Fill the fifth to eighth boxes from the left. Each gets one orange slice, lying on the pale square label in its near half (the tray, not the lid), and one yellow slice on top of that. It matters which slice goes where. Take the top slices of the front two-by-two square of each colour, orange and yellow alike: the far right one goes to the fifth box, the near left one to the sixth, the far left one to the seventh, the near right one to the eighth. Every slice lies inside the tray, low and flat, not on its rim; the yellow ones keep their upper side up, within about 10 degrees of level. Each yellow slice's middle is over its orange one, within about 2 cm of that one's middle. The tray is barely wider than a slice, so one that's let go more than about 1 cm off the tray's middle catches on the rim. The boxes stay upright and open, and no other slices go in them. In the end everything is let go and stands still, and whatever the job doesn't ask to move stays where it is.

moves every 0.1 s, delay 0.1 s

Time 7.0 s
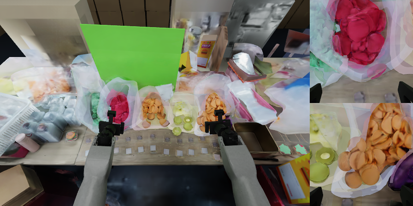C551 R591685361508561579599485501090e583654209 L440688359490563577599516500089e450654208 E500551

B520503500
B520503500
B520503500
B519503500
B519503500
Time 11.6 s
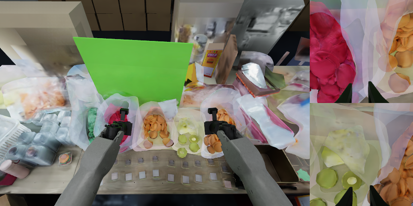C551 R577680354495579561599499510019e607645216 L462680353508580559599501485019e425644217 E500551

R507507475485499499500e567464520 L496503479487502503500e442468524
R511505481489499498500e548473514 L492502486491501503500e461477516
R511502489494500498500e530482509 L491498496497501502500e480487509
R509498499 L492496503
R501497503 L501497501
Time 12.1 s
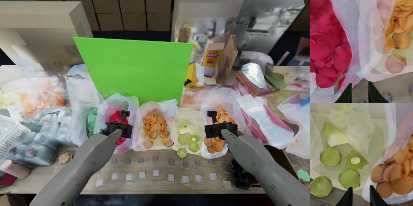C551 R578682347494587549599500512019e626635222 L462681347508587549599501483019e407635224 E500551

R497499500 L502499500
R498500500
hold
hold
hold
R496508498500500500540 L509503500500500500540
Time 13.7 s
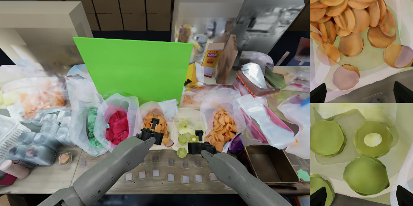C551 R567721338497587549600502502080e619639221 L502700347513587547595502469079e423639240 E500551

R500518504 L562526504501507500500e537503527
R499508502 L549533503501506500500e532500525
R498503500 L533536507501504500500
L513534510
L502534506
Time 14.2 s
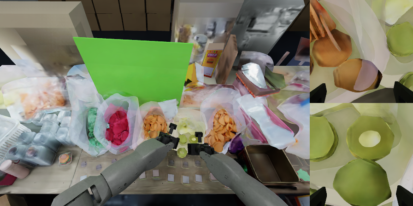C551 R568726339498587549600502501080e616640222 L526716348519587546591502460079e439641250 E500551

L499526502
L499520501
L501509502
L503501503
L501498503
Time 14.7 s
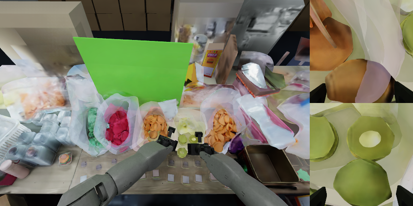C551 R568726339498587550600502501080e616640222 L525727348517587546592503460079e443641251 E500551

L501498502
hold
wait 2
L500503501500500500507
L501507502500501500507
L502508503
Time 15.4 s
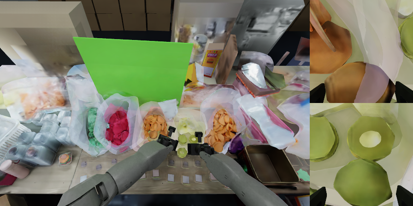C551 R568726339498587550600502501080e616640222 L526727349518587547592503460083e443641252 E500551

L501507503
L501504503
L501503502
hold
hold
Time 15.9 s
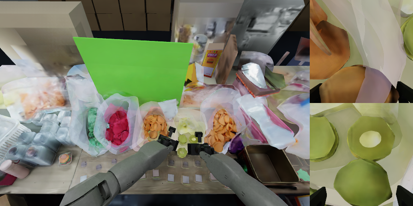C551 R568726339498587550600502501080e616640222 L526730350518587546591503459085e445641253 E500551

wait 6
L500501499
L500503500
L500503500
L500503500
hold
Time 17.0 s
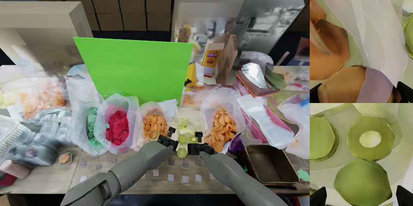C551 R568726339498587550600502501080e616640222 L526731350518587546591503459085e445641253 E500551

hold
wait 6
L500500500500500500495
L500500500500500500495
L500500500500500500495
L500500500500500500495
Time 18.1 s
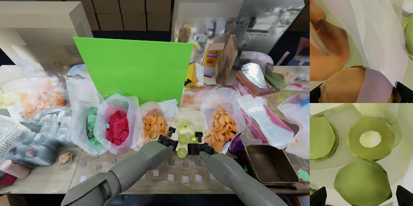C551 R568726339498587550600502501080e616640222 L526731350518587546591503459080e446641253 E500551

L500500499500500500495
L500500499500500500495
L500500500500500500495
L499501499500500500495
L500500500500500500495
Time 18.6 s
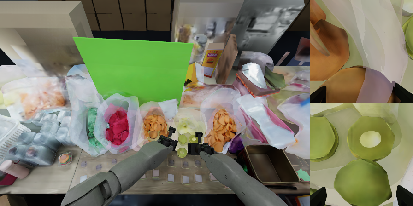C551 R568726339498587550600502501080e616640222 L526731350518587546591503459071e446641253 E500551

L500500500500500500495
L500500499500500500495
L500500499500500500495
L500500499500500500495
L499501500500500500495
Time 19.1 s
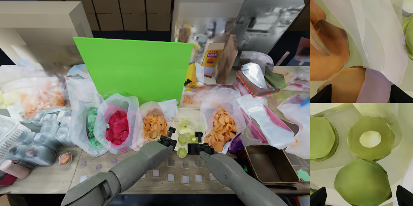C551 R568726339498587550600502501080e616640222 L526731350518587546591503459062e446641253 E500551

L499501500500500500495
L499501499500500500495
L500500499500500500495
L500500499500500500495
L500500500500500500495
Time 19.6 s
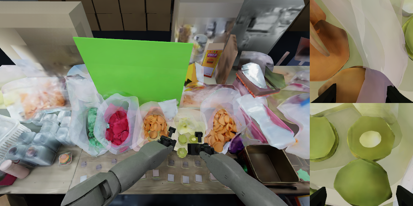C551 R568726339498587550600502501080e616640222 L526731350518587547591503459053e446641253 E500551

L499501499500500501495
L499501499500500501495
L500501499499500500495
L500500500500500500509
hold
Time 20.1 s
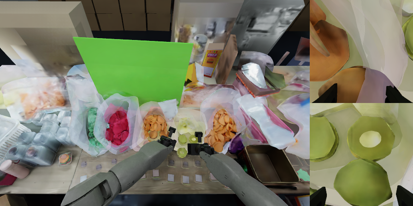C551 R568726339498587550600502501080e616640222 L526731350518587547591503459052e446641253 E500551

hold
hold
L500493499
L500486499
L501475498500501500500
L499467497499502500500
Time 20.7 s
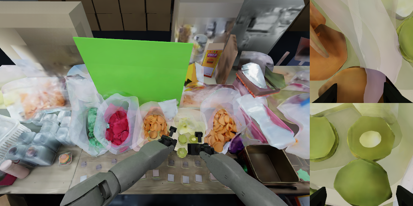C551 R568726339498587550600502501080e616640222 L527727350518586547591503458052e444641253 E500551

L504472479499505500500
L511479461500508500500
L518494443499510500500
L522505435498511500500
L521506437499511500500
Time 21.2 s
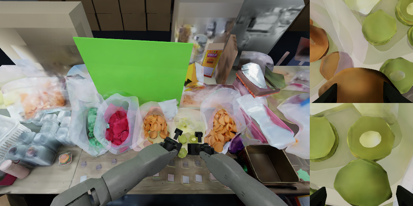C551 R568726339498587550600502501080e616640222 L534715336524586544585503448052e437641248 E500551

L519504441500510501500
L519502444500510500500
L521502442499510500500e492501489
L519503445499509500500e494501490
L517502452500507500500
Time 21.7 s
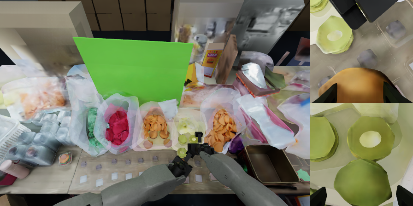C551 R568726339498587550600502501080e616640222 L545717306532587538574503433052e433643240 E500551

L512507467500503500500
L510514473
L506517484
L503517493
L500510499e502499505
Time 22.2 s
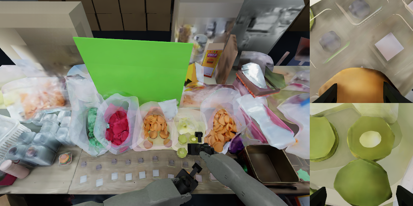C551 R568726339498587550600502501080e616640222 L551722292533587537571503429052e434645235 E500551

L499504501e500499505
L500500502
L499499503
L500499503
L499499503
L499499502
L499499502
L499500502
L499500503
L500499502
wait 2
L499500502
R501503502 L499501504
R501506505 L499503506
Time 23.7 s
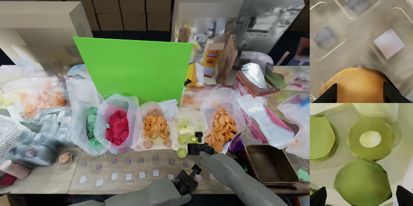C551 R568726339498587550600502501080e616640223 L551724292533587536571502429052e435645236 E500551

R502507506500501500500 L500503506
R502506506 L500503505
R500504505 L502505502
R500503504 L502509500
R500501502 L501509500
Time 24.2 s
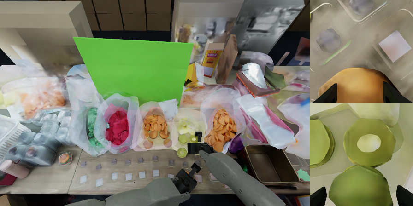C551 R568729341498587550600502500080e615641224 L550726294533587537571503430052e435644237 E500551

L501507499e501499505
L502504499e500499506
hold
L501499502
hold
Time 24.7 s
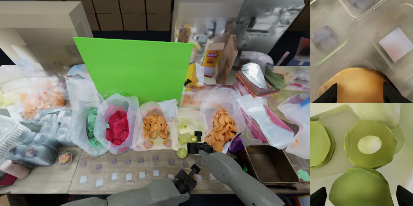C551 R568729342498587550600502500080e614641225 L550728293533587537571503429052e436644238 E500551

hold
hold
R500501501
R500502501
R500502500
R500502500
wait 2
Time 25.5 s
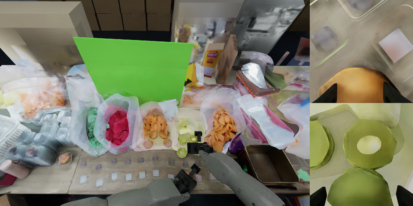C551 R568730342498587550600502500080e614641225 L550728293533587537571503429052e436644239 E500551

hold
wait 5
R500500500500500500495 L500500500500500500514
R500500500500500500495 L500500500501500500507
R500500500500500500495
R500500500500500500495
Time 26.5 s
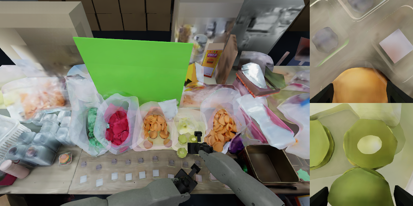C551 R568730342498587550600502500075e614641225 L550728294533587537571503430061e436644239 E500551

R500500500500500500495
R500500500500501500495
R500500500500501500495
R500501499500500500495
R500501499500500500495
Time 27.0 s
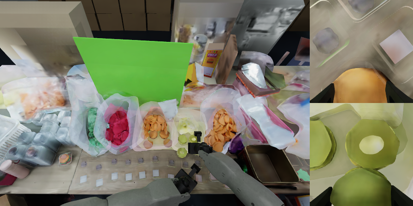C551 R567730342498587550600502500064e614641225 L550728294533587537571503430060e436644239 E500551

R502500499500500500495
R502501499500500500495
R501501499500500500495
R502500500500500500495
R502500500500500500495
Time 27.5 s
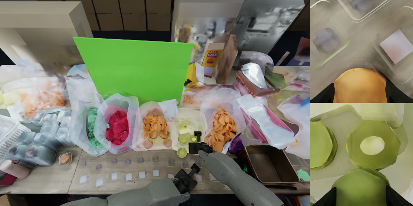C551 R567730342498587550600503500054e614641225 L550728294533587537571503430060e436644239 E500551

R502501499500500500495
R502501499500500500495
R502500499500500499495
R503500499500500499495
R502500499499500500509
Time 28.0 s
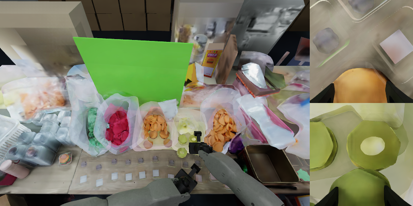C551 R567730342497586550600503500051e614641225 L550728294533587537571503430060e436644239 E500551

R502501499
R502501500
R502501499
R502501499
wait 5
L500491500
L500481500
L494471507499499500512
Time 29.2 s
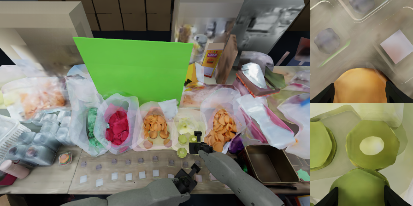C551 R568730342497587550600503500052e614641225 L551726294533587538571504430060e435644239 E500551

L487467516499497500512
R500493500 L471479535500492500508
R500486500 L461493548501488500500
R498473497 L455501556501486501500
R496465495501498500500 L454503557500486502500
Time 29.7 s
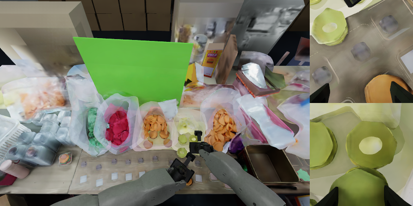C551 R568727342498587549600502500052e616641224 L542716307530586541579502438071e430642240 E500551

R486472475501494500500 L457502555500486501500
R480484457501492500500 L459501555500486500500
R475496442500491500500 L458501555500486500500
R472504436499491500500 L457502556500486501500
R473504439500492500500 L457501557500486501500
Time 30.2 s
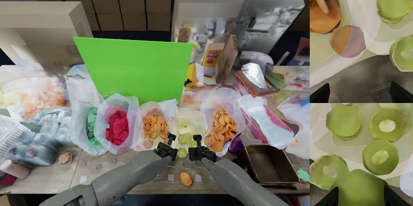C551 R560717326492587549599503511052e623637214 L521717334519587546591502459071e428640245 E500551

R473500442501492500500 L458500556500486500500
R476500446500492500500 L464501552501490500500
R478500451500493500500e503495471 L469503548501493500500
R484508464501496500500e497499477 L479514533500496500500
R486517472 L488523520
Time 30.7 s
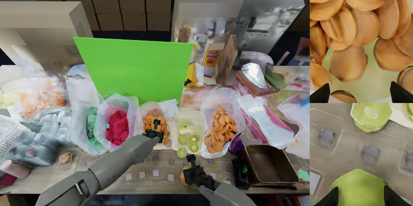C551 R550718299487587548597502524052e627634200 L502719359509587549597503476071e430637253 E500551

R491519486 L497524508
R495515498 L502521500
R498506504 L503511499
R498500504 L503503500
R497498503
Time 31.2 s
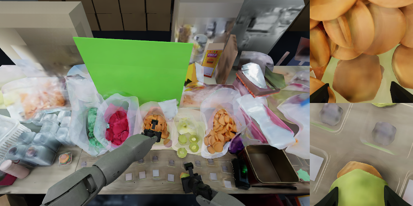C551 R548726293486587547597502525052e625635197 L500728362509587549597503477071e434637256 E500551

R497497503
R497497503
R496497503
R496497502
R497497502
R497497503
R497497503
R496498502
R497498502
R497497503
R497499503 L499503505
R497502504 L498505509500501500500
R497503505 L498505510
R498503504 L500504508
R497502503 L501504505
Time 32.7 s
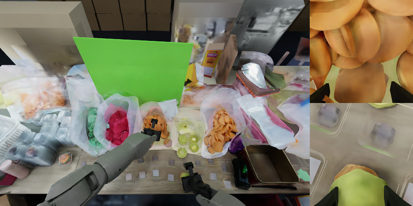C551 R548727294486587547597502524052e625635197 L499729365509587549597503476071e435636258 E500551

R496501502 L502504502
R496500502 L502502501
R496498502
R496498502
R496498502
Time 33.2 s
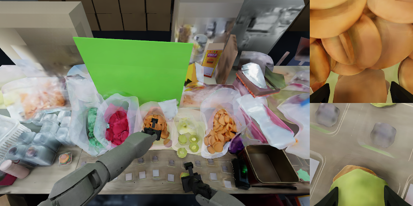C551 R548728294486587547597502524052e624636197 L499730366509587549597503476071e437636259 E500551

R496498502
R496498502
R497498502
R497498501
R499499501
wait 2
R499499501
R499499501
hold
L500502499
L500503499
L500503500
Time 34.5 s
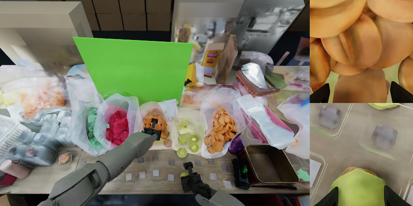C551 R547728295486587548597502524052e624636198 L499731366509587549597503476071e437636260 E500551

L500502500
hold
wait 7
R500501499 L500500500500501500495
R501502498 L500500500500501500495
R501502498500500500514 L499500501500500500495
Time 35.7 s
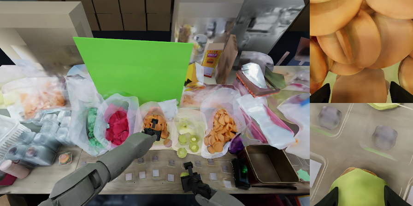C551 R547728295486586548597502524052e624636198 L500731366510587548597503475068e437636260 E500551

R501502498499500500508 L498500501500500500495
R501502498 L498500501500500500495
R501501498 L499500500500500500495
R501501499 L498500500500500501495
R501501499 L498500500500500501495
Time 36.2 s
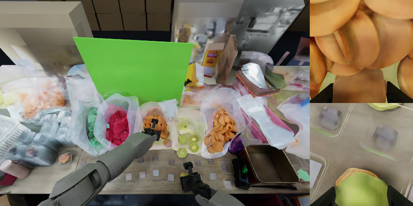C551 R547728295486586548597502525059e624636198 L500732366510587548597502475059e438636260 E500551

R501501498 L498500500500500500495
R501502498 L498500501500500500495
R501501498 L498500501500500500495
R501501499 L498499501500500500495
R501501499 L498500500500499501495
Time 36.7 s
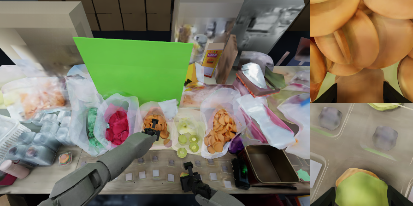C551 R547728295486586548597503525059e624636198 L500732366510587548597502475052e438636260 E500551

R501501499 L498500500500499501495
R501501498 L498500500500500500509
R501501498
R501501498
hold
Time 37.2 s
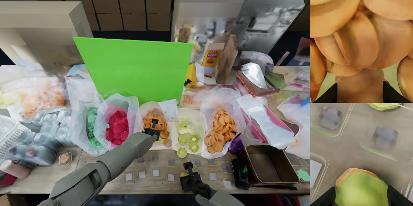C551 R547728295486586548597503525059e624636197 L500731366510587549597502475051e437636260 E500551

hold
R501491500 L499493500
R500481500 L499486500
R501472511501501500515 L499475498
R503469521501502500515 L498467497
R504480543500503499509 L506470478500504500500
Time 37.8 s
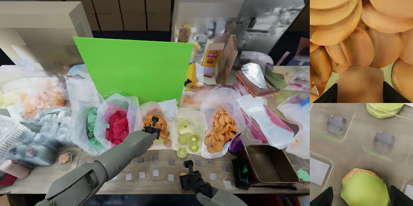C551 R547721296485587547597503524069e625636199 L500724366510587549597503475051e434636259 E500551

R504490562501503500500 L512478460500508500500
R504496576502505500500 L517493442499510501500
R504496576502505500500e473515545 L519505435498510501500
R502498573501504500500 L520507435498510501500
R500499571500504501500 L520505438499510501500
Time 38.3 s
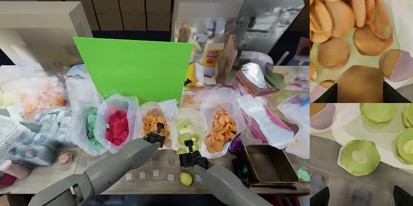C551 R550718325490587549598502518074e617640214 L509716346517586548593503462051e424636249 E500551

R502499568501504500500 L520502441500509500500e489506471
R502498564501504500500 L520502440500509500500e491505472
R501508546 L521505436499509500500
R501519531 L521505436498510501500
R501521515 L519503444499507501500
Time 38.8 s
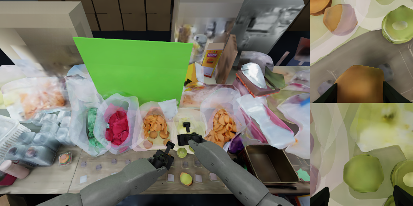C551 R550720353491586550599503513074e606643234 L521717317525586544585503447051e419639237 E500551

R501523501 L517502450500505500500
R499512498 L514509461
R498503500 L510516470
Re505497504 L504518485
Re506497504 L501517495
